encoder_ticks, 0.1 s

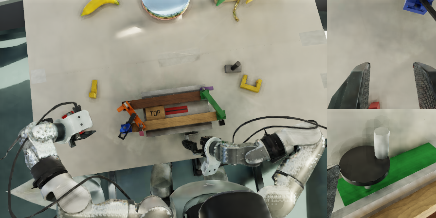R joints -81 -58 98 -55 -37 26 50, 177 -3 72, 25 46 -85, -3 88 47, 72. L joints -107 93 -131 41 -68 -23 -86, 250 314 163, 15 -48 -87, -96 -29 0, 31. Camera 176 101 833, 16 -2 -99, -10 -99 0
1125,1388,3168,1420,1624,2344,2614,72,831,3105,556,2520,1275,1787,1066,31

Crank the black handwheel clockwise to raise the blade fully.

1148,1376,3179,1421,1593,2329,2595,72,831,3105,556,2520,1275,1787,1066,32
